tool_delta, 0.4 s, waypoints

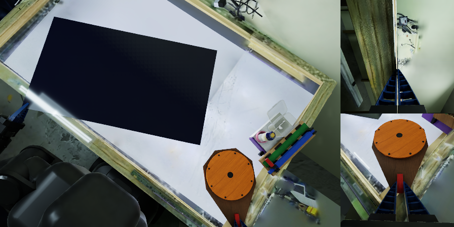R 299 907 -248, -7 78 63, 99 0 11, 16. L -580 926 220, 55 0 84, 0 -100 0, 2. Camera 927, 4 98 20, 100 -4 0

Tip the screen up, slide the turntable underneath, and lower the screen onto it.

R501500498500500500484 L500516501503500499498
